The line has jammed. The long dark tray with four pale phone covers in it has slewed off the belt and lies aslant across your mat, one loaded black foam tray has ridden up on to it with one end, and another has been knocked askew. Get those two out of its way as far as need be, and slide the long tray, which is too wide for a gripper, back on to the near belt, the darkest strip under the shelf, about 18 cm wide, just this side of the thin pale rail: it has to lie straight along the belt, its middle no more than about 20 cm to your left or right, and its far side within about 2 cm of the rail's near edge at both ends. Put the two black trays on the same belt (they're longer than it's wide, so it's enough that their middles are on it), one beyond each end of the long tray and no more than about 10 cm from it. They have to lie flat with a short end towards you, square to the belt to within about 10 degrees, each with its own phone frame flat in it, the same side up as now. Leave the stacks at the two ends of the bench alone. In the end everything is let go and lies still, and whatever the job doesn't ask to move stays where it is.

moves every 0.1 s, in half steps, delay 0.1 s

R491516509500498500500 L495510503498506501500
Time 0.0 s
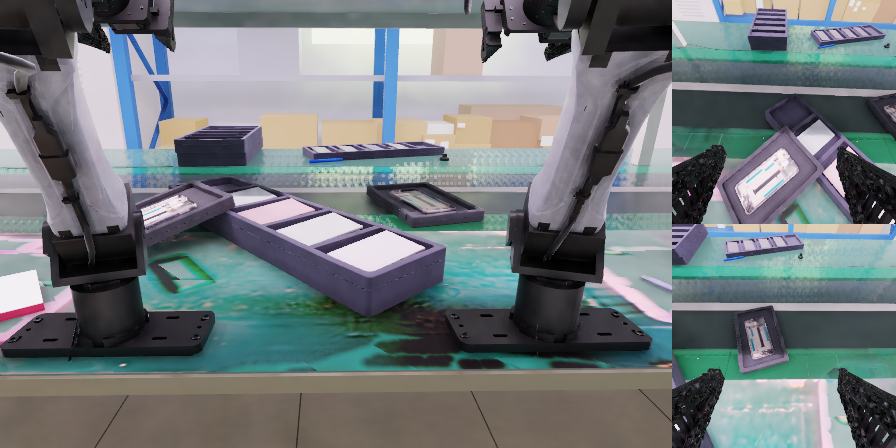C519 R561491422499554584600501501094 L424491416499552585600498502094

R482532517500496500500 L491522505496510500500
R471552531500494500489 L486538508492518502490
R465556541504494500489 L491550512489528501490
R468550551508496498493 L493556513489534501494
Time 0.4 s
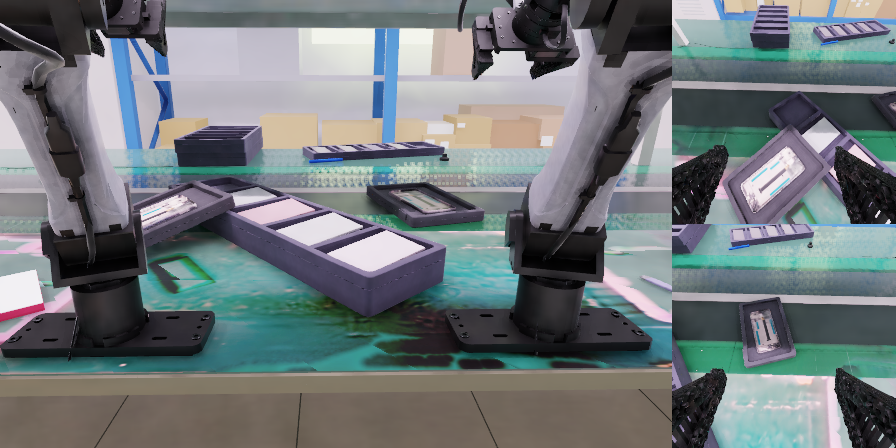C519 R557499423494558581600503506087 L421494416499554584600500502088

R471546556508496498491 L496556514489538501492
R472542563508498498491 L499558512491540500492
R471542563508498498495 L501554511491542500495
R478526553511500499500 L507540505496536500500
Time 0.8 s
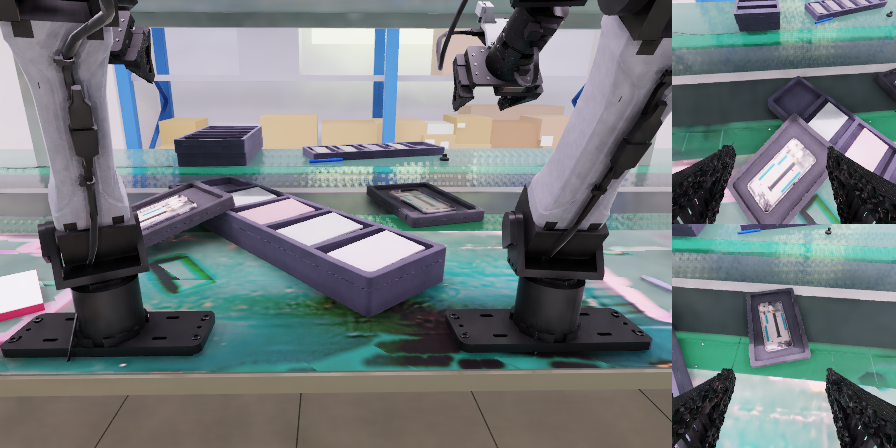C519 R550511429489561578599503512075 L416503419508561579599501490078

R478526553510500497491 L507544505493536499491
R477526558508500498491 L506544503495536498492
R466540564504496498495 L500554504492538498495
R476534552 L502542504494530497500
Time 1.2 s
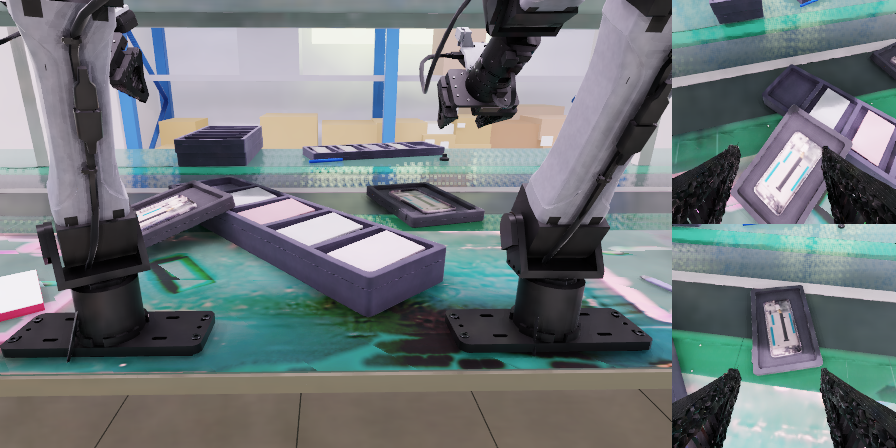C519 R544520437486563576599503516067 L413512421518566573597502474070

R476532552504498498490 L504538503495532498492
R471530556504498498490 L503534505495534498492
R463540566498496496495 L497540506495534498495
R470526555 L498526505496528497500
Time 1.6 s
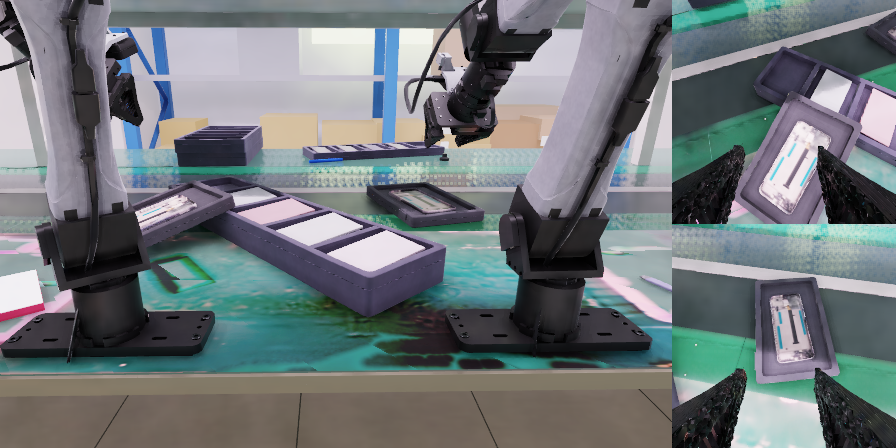C519 R540528442484567573598503519057 L411520422525570567593501464062

R470514562501498497491 L498520505499530498491
R467500574504498498491 L497520506499532498492
R460510585501496497494 L491530509496534497495
R468508567 L499526503495528496500
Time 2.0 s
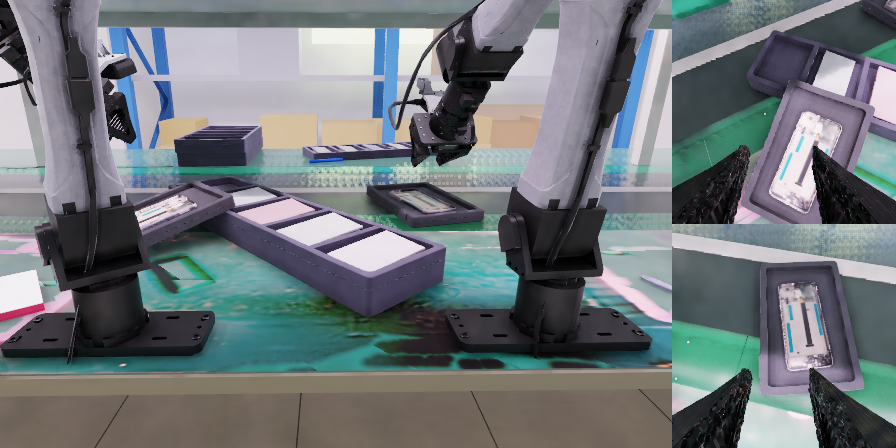C519 R535537449482573566597503523049 L408526423530574560588502452054

R469514564498496496491 L499528503495528496491
R468512567496496497492 L497526504496528497492
R462516573494496497500 L492532506494528497500
R468518551493496495500 L496528500493524495500
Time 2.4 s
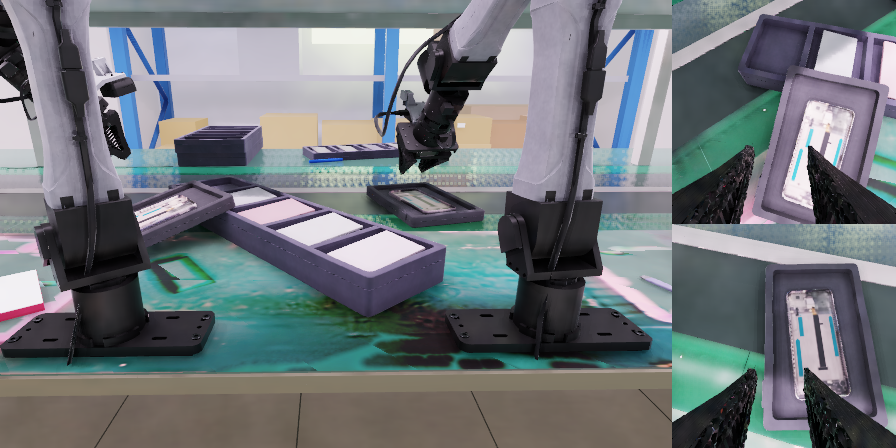C519 R529542458481576562597503526040 L405533425536577553581503441046

R477516533491498496500 L496526497493522495493
R486514521491498496500 L495524496494522497493
R488512520491500496500 L495526496492520498495
R490514515491500496500 L496524493491518496500
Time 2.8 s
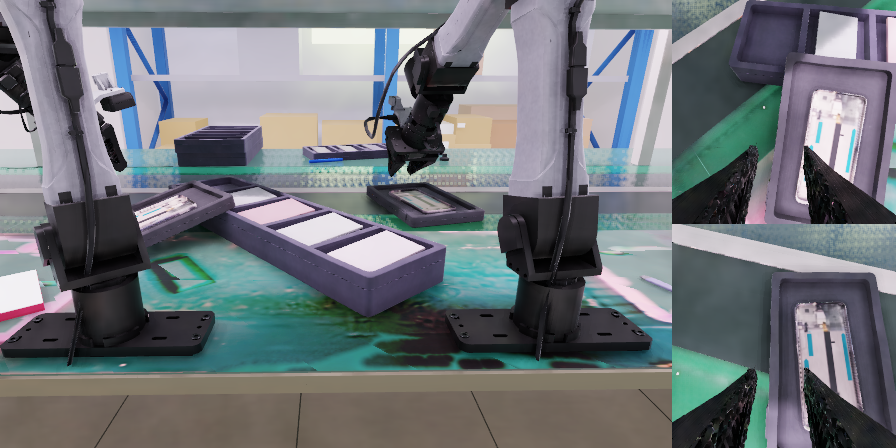C519 R526545464480578560596503528040 L402538427540578547574503433040

R489514513491498496500 L500520491490514494500
R491510509493500495500 L502512492492510493500
R494506506495500496500 L504512491494510492500
R495504503 L504512491492510493500
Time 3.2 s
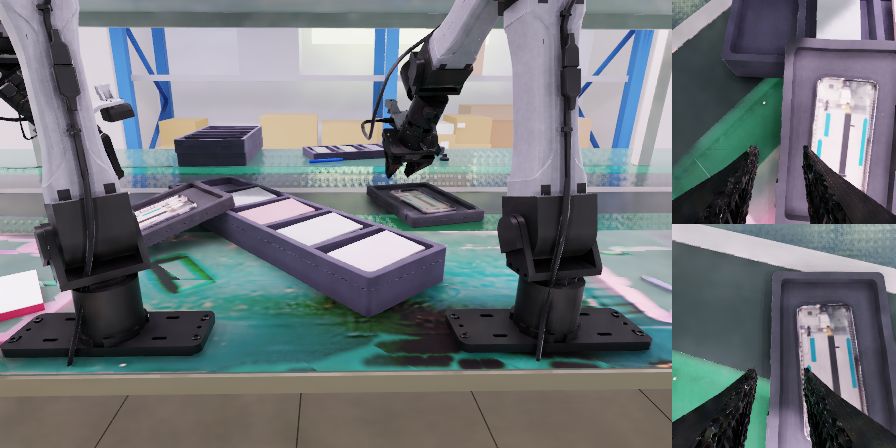C519 R525546466480579558596503529040 L401542427541580543569504428039

R496504502 L504514491491510491500
R496504502 L504512491491508491500
R496504502 L508508489493506490500
R499504503 L511502487492504489500
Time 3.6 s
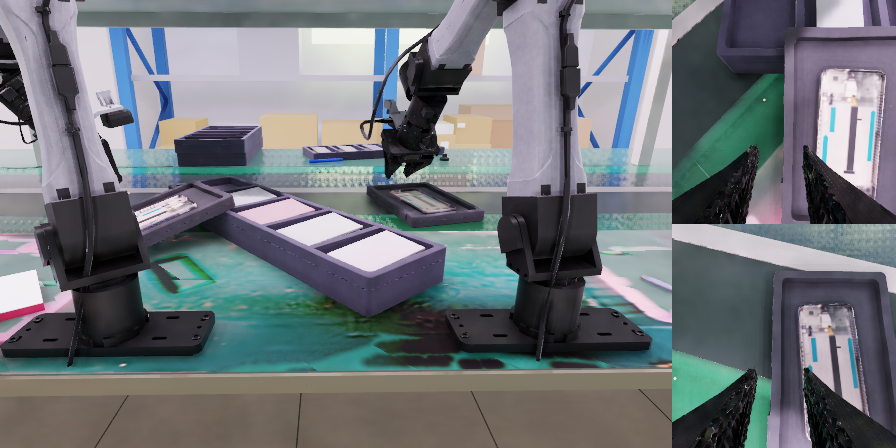C519 R524546466480580557596503529040 L399544428541581541566504425039

L511500487493502488500
L511498487493500488500
L511500487493500488500
L511500487493500488500
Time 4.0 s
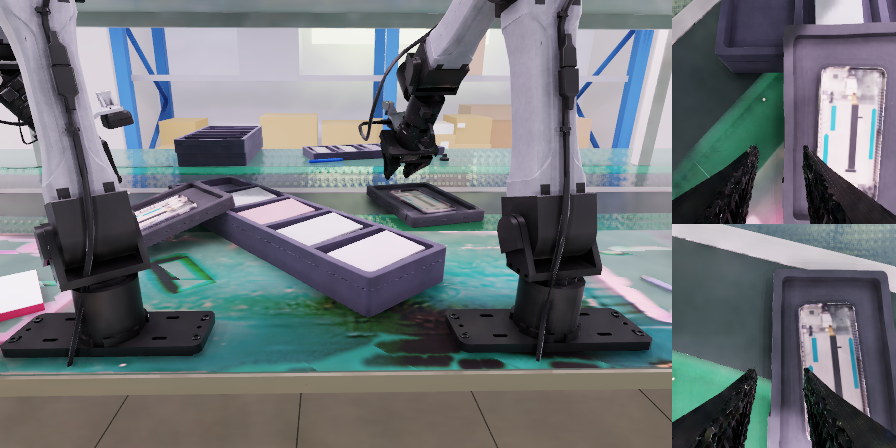C519 R524547466481580556596502529040 L399544428542582540565504424039

L512500489493500488500
L511496492495500491500
L512494496498500492500
L507494501
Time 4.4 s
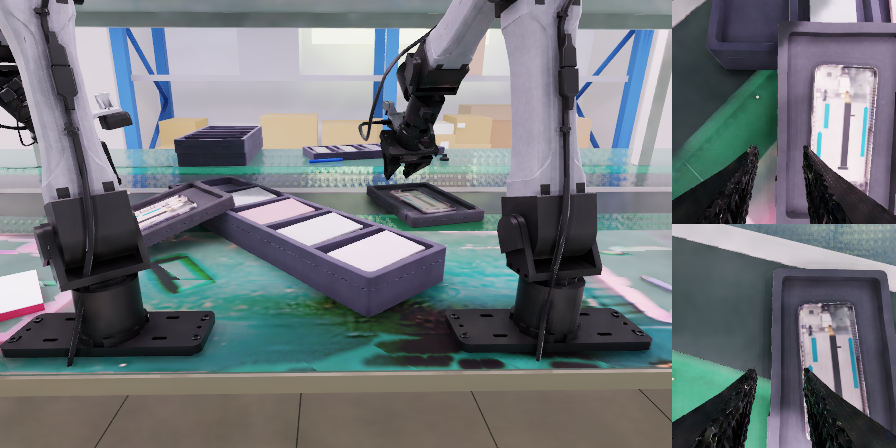C519 R524547466481580556596502528040 L400545426544582537565499424039

L505496502
L502498504
hold
hold
